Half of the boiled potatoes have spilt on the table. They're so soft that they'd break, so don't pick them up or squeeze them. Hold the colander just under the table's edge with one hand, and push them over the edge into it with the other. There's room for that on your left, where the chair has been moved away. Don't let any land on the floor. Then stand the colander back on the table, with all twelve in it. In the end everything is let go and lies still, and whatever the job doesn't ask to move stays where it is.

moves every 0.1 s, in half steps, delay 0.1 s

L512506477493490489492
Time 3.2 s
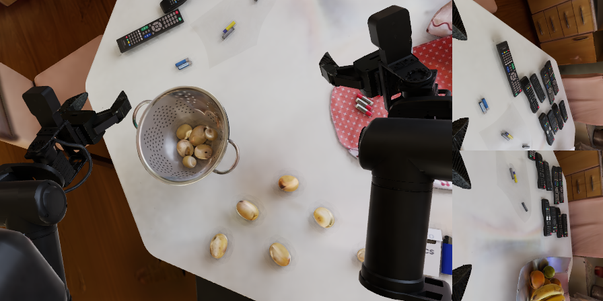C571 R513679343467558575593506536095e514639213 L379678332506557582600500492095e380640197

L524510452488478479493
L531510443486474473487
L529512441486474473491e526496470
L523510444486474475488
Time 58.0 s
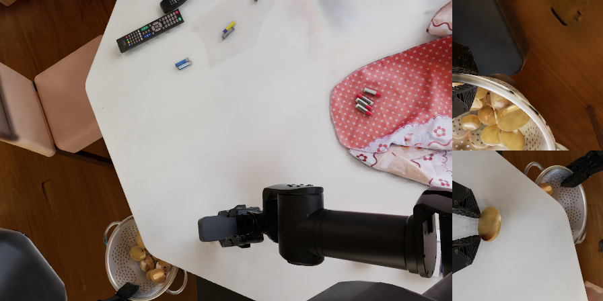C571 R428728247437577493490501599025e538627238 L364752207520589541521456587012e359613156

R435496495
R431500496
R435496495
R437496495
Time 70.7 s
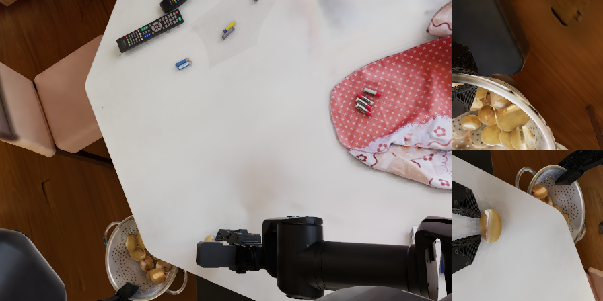C571 R427728238435576502505501600025e539628231 L364752207520589541521456587012e359613156

R431498512
R435494511
R435494511
R433500514
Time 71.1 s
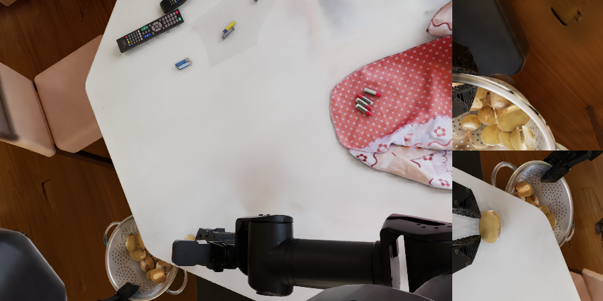C571 R415728238436577502505501600025e529633232 L364752207520589541521456587012e359613156

R437496513
R435494513
R431498512
R435494511
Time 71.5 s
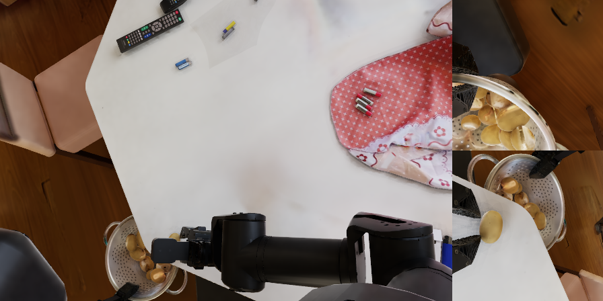C571 R402728239436577502505501600025e519636233 L364752207520589541521456587012e359613156

R435494511
R433498514
R437494511
R437494511500502504500
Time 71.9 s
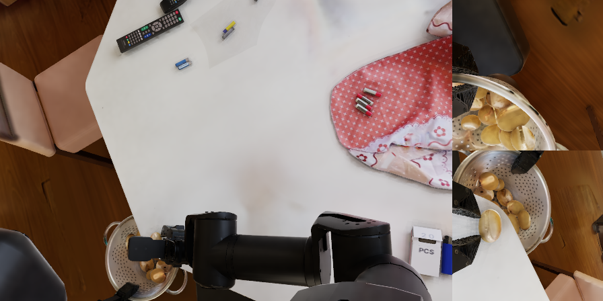C571 R390728240435576503505501600025e507638233 L364752207520589541521456587012e359613156

R431498512500502506500
R437496509500500506500
R447496508504500520500
R449496510507500536500
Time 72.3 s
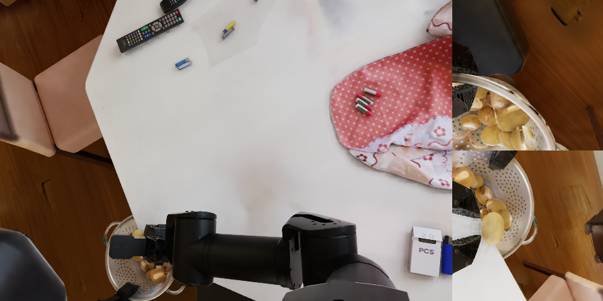C571 R375726242425567504506500600025e501639233 L364752207520589541521456587012e359613156

R516482501501500518510
R568456496498500500510
R575446510500500500508
R574464518502498500500
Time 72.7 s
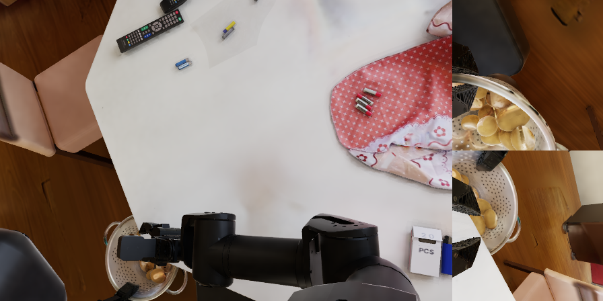C571 R384719241423563503505501600034e509638233 L364752206520589541521456587012e359613156

R568474520
R568482524502496498500
R570488526502492496500
R571490532502492496500
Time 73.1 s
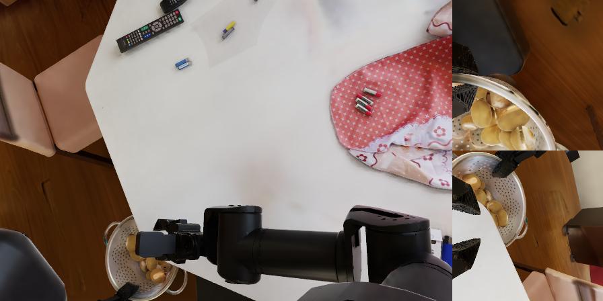C571 R397715244423564500500501600034e523634236 L364752206520589541521456587012e359613156

R571490532502494498500
R571488532502494498500
R571490530502494496500
R569488532504492498500
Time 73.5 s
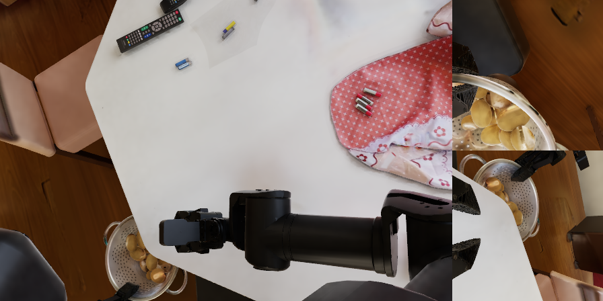C571 R411713248425566496495501600034e535628239 L364752207520589541521456587012e359613156

R569488532504492498500
R571492532502494498500
R569490528502494498500
R573490532502494496500
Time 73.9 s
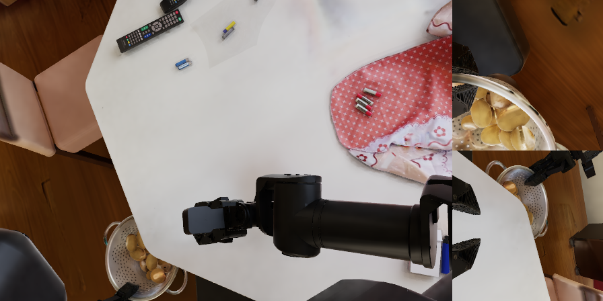C571 R426711252426566490488501599034e545620241 L364752207520589541521456587012e359613156

R569488532502492498500
R569488532504494498500
R573492532504494496500
R569490530502492496500
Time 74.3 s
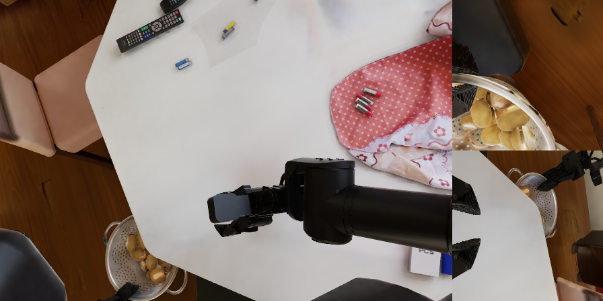C571 R440709256428567486482501598034e553613242 L364752207520589541521456587012e359613156

R569488534504494498500
R573490534504494498500
R573494530502494496500
R571492532502494496500
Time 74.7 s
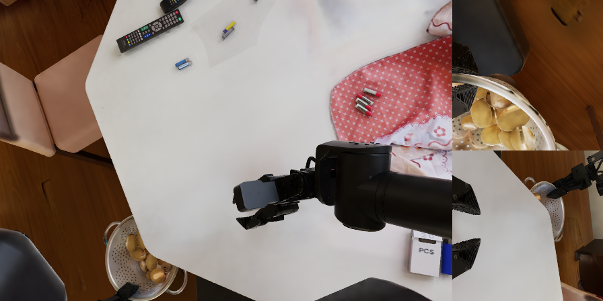C571 R452707259429568482477501597034e558607242 L364752207520589541521456587012e359613156

R571490532502494496500
R567492533504494496500
R542494525
R534494519502498498500
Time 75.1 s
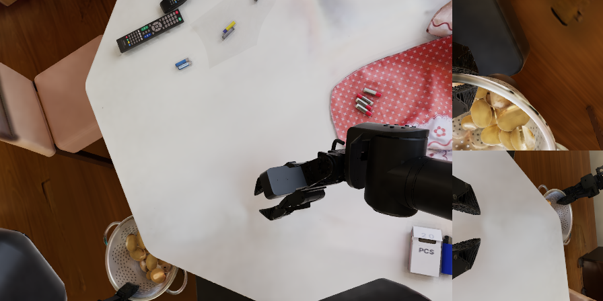C571 R463705263431570480473501596034e562601242 L364752207520589541521456587012e359613156

R533494515
R534496521502498498500
R527496516
R521494516502498500500
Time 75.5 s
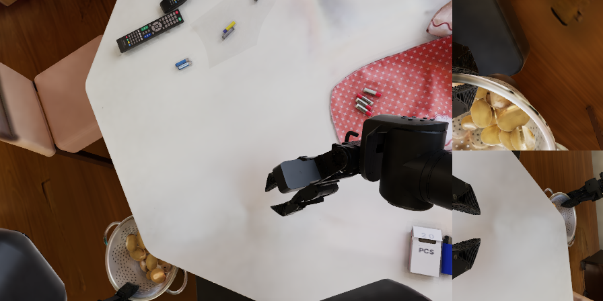C571 R469704265432570478471502596034e564599242 L364752207520589541521456587012e359613156

R519496512
R515496515502498498500
R515496513
R515496515
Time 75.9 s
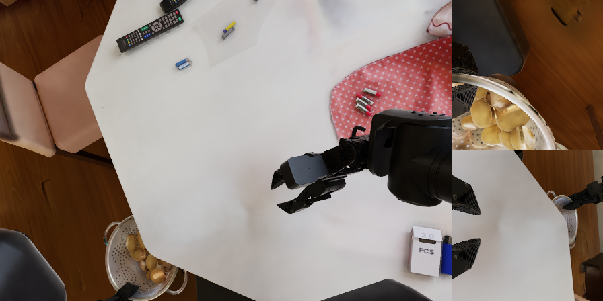C571 R472704266433570477469502595034e564598242 L364752207520589541521456587012e359613156

R515498511
R509498509
R503498508
R501498508
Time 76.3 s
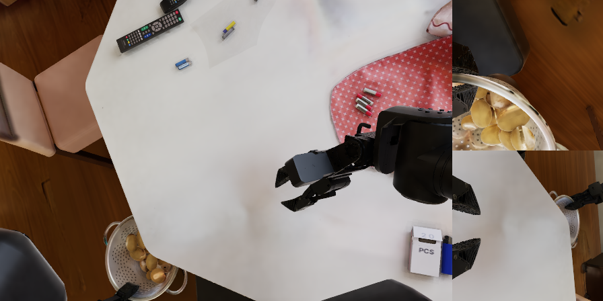C571 R474704267433571477469502595034e565597242 L364752207520589541521456587012e359613156

R501496508
R500496506
R500498506
R498498504
R498498504
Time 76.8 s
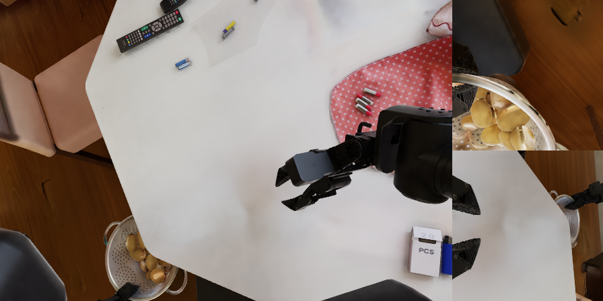C571 R474704267433571477469502595034e565597242 L364752207520589541521456587012e359613156

hold
hold
hold
L470502504498500502490
L441502509
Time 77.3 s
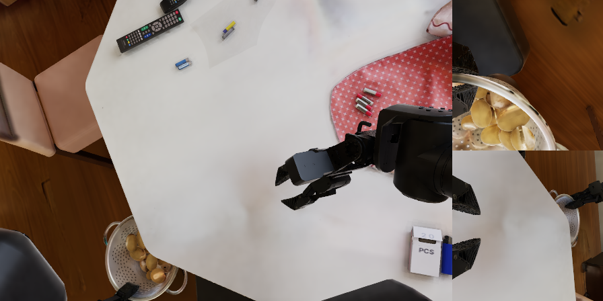C571 R474703267433571477469501595034e565597242 L363752206520589540521456587012e358613157

L421502515
L421500517498500502490
L425502516
L425502514
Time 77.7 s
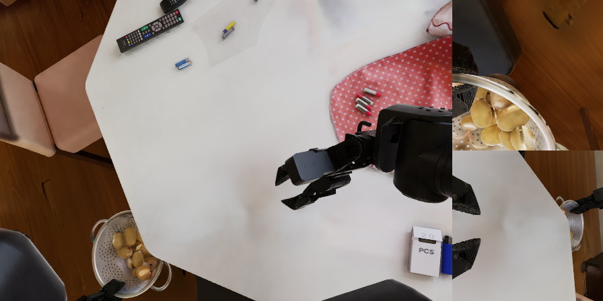C571 R474703267433571477469501595034e565597242 L347753209520590539521457588012e351613162

L425492520498500504490
L430482524
L436480523
L451452532
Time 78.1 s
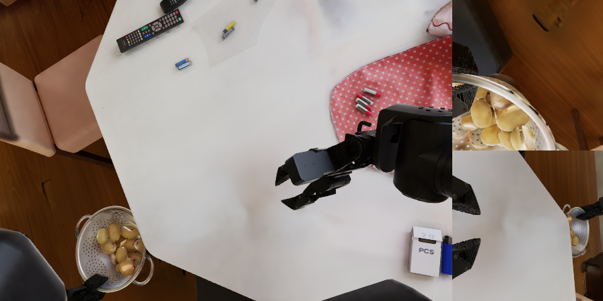C571 R474703267433571477469501595034e565597242 L335750213519591538522458588012e346612165

L465424543
L474408550e487452467
L478408548e492456471
L486410553
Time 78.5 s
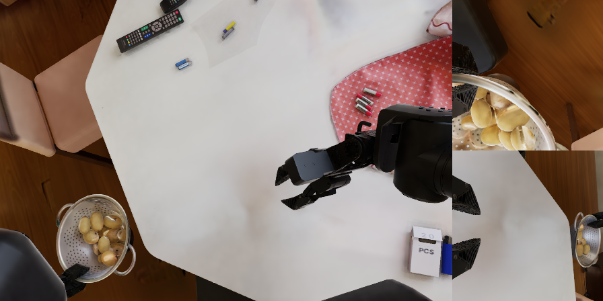C571 R474703267433571477469501595034e565597242 L330734222519591537522459589012e342604162

L497412558
L507416564
L514418567
L518418571
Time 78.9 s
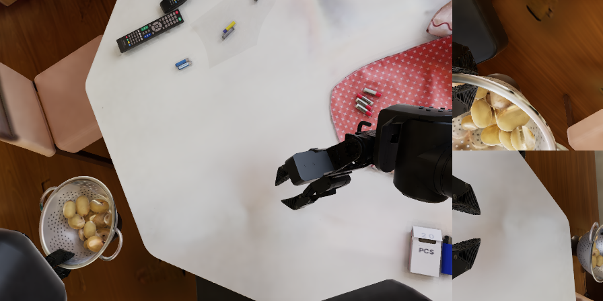C571 R474703267433571477469501595034e565597242 L332717234519591537522459589012e341598158

L518420571
L530428572504500502490e515506491
L542434571e519514492
L555452564506500500490
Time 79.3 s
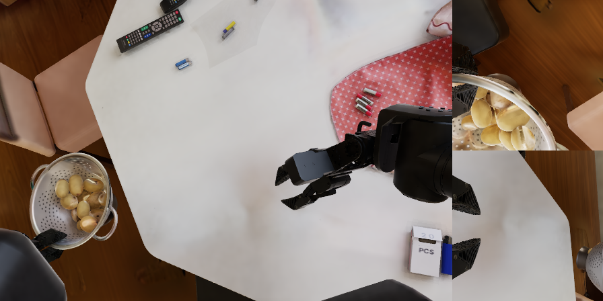C571 R474703267433571477469501595034e565597242 L338703246518591537522460589012e343598156

L557468555506500500490
L558482541
L561490537504500500490
L567494537
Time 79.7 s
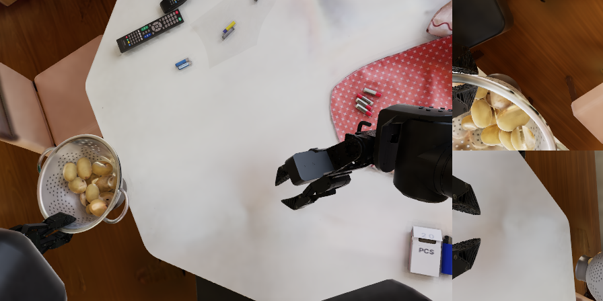C571 R474703267433571477469501595034e565597242 L349699255517590540522457588012e346602156

L567498531
L567496533
L569496534504500500490
L569496534e537538507
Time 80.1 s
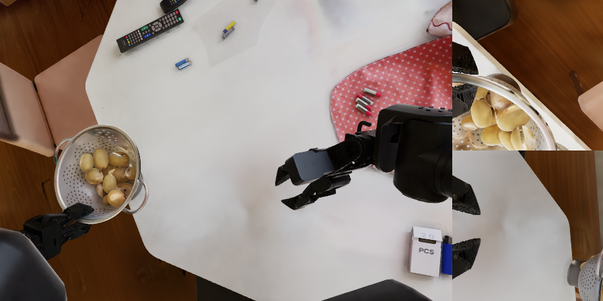C571 R474703267433571477469501595034e565597242 L364700261517590540522457587012e352609157

L569498534
L569498536504500500490
L569494534
L571494534504500498490
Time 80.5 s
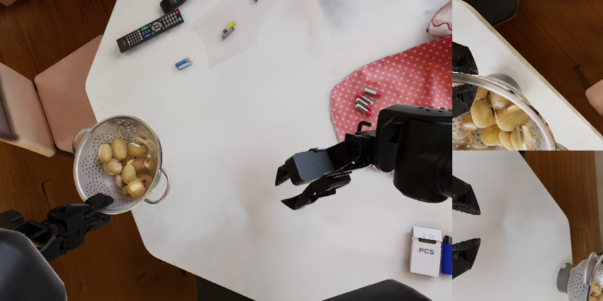C571 R474703267433571477469501595034e565597242 L376700266517590541523456587012e358615159

L569496534
L569496534506500498490
L571494534
L571494534
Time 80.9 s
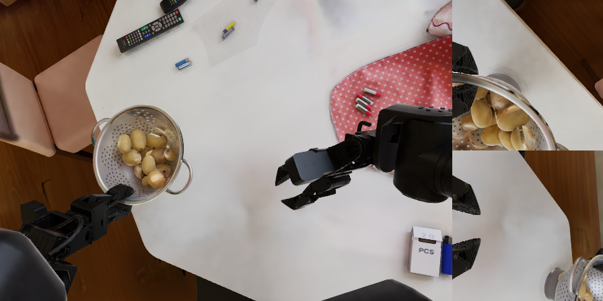C571 R474703267433571477469501595034e565597242 L388701271517589542523455586012e365622162

L569494534504500500490
L569498534
L565504529e515526531
L558502527e501522532
